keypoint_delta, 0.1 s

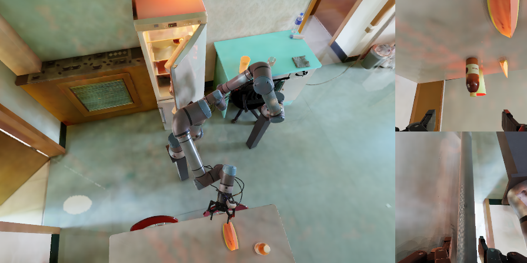R -96 1401 907, -83 50 -23, 26 0 -96, 40. L 122 1272 99, -19 45 -87, 98 0 -22, 88. Camera 1579, 0 88 47, 100 0 0

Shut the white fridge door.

R478501503499500517494500506 L484498499500499500500501501
